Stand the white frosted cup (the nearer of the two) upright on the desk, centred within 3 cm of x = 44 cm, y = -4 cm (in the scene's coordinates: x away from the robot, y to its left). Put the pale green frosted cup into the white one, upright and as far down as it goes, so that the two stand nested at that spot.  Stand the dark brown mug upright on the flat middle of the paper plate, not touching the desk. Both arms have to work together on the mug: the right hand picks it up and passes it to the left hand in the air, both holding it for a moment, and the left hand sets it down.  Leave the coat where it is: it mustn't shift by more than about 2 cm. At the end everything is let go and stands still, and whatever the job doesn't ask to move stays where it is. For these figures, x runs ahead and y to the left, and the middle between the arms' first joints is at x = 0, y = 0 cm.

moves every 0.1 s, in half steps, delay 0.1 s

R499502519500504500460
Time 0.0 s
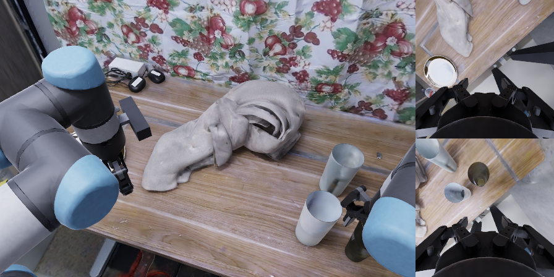C549 R576644310501600500552499415085 L454642346501600503551502414085

R500502535501506502460
R499514567502512501460
R499524594503518503490
R499552613503522503472
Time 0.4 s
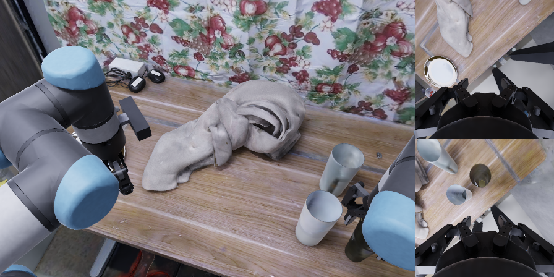C549 R576645315501600501550500413055 L454642346501600503551502414085

R498578626503528503487
R496600618503528503500
R497616607505528503500
R495614587503526503500
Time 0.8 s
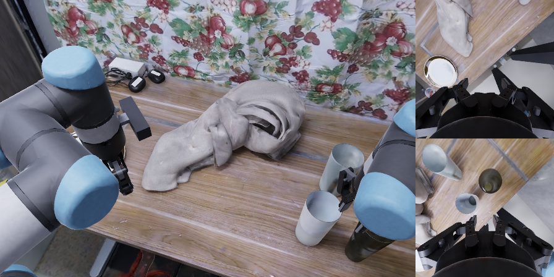C549 R576653330500600502540502408042 L454642346501600503551502414085

R494608571503522503500
R495592547503518503500
R495578531501514504500
R494554516501510502500
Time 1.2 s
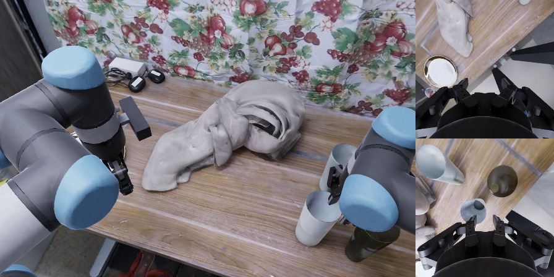C549 R576665338500600504531504405042 L454642346501600503551502414085

R496536507499506502500
R496524501
R496516499
R495512497
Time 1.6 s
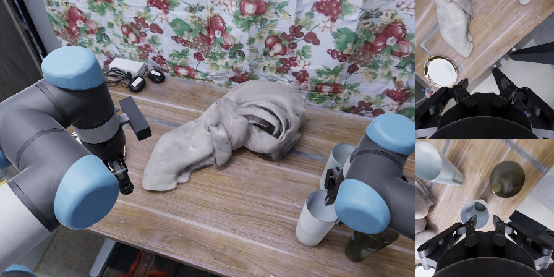C549 R576669339499600505529505404042 L454642346501600503551502414085

R495508497
R495508497
R497504497
hold
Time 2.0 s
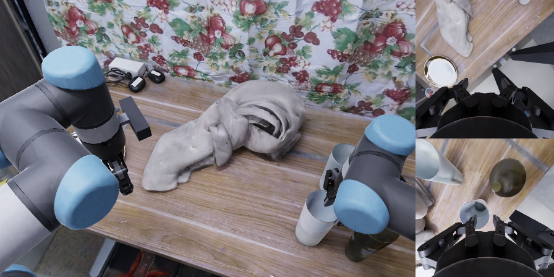C549 R576670339499600504529504404042 L454642346502600503551502414085

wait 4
R505514494
R507528488
R506546486
R507558488
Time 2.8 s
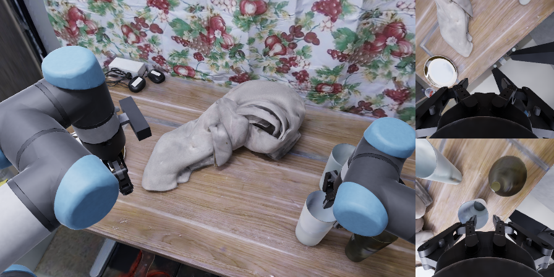C549 R576672338498600504529504404042 L454642346502600503551502414085

R506562492
R505562496
R506546498
R504532499
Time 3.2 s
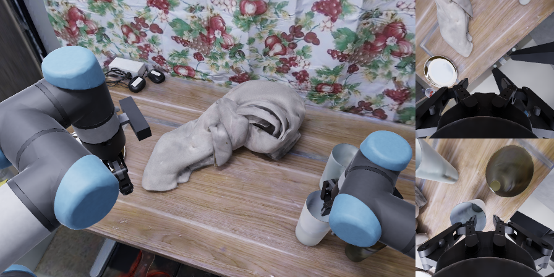C549 R576679337499600504529504404042 L454642346502600503551502414085

R504518499
R504510501
R504506501
R502502501
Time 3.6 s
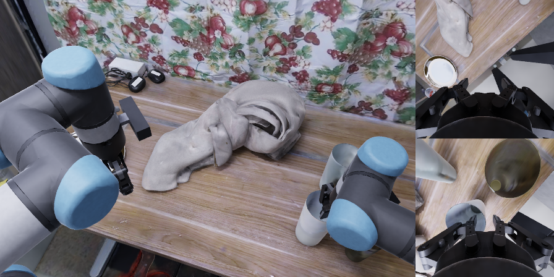C549 R576681337499600504529504404042 L454642346502600503551502414085

hold
hold
hold
R500500500500500500460
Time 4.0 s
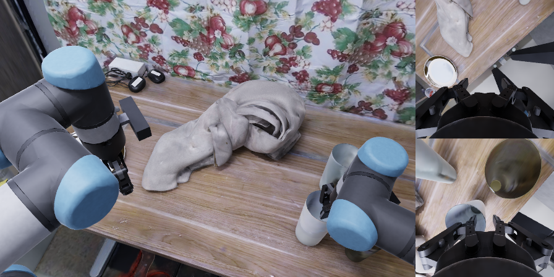C549 R577681337499600504529504404042 L454642346502600503551502414085

R500500500500500500460
R500500500500500500460
hold
R500500500500500500473
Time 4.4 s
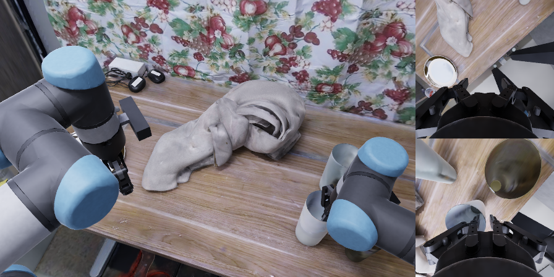C549 R577681337499600504529504404012 L454642346502600503551502414085

R500500500500500500488
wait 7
R496488499
R492478500
R470466503
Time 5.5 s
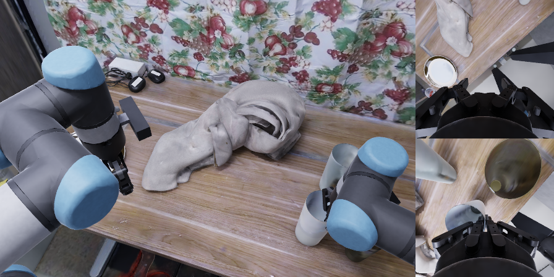C549 R576681337499600504529504404004 L454642346502600503551502414085

R449454505
R413442509
R383434512
R354446515
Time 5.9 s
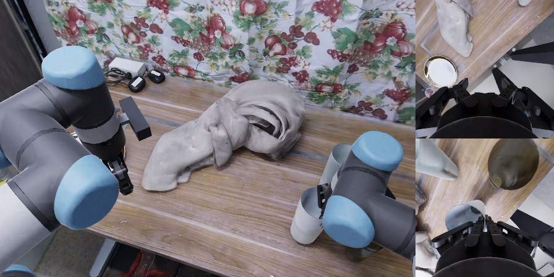C549 R569676338498600503529504404004 L454642346502600503551502414085

R336460516
R334490517
R336514516
R358530514
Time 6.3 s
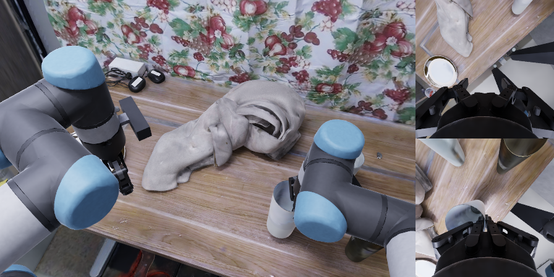C549 R550673340498600504529504404004 L454642346502600503551502414085

R376538510
R408542507
R435542505
R461536501
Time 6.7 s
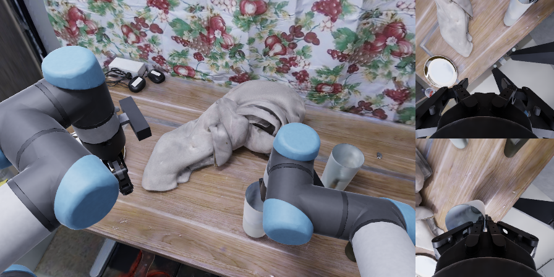C549 R536678341498600504529504404004 L454642346502600503551502414085

R477532501
R487522500
R494514500
R496508499
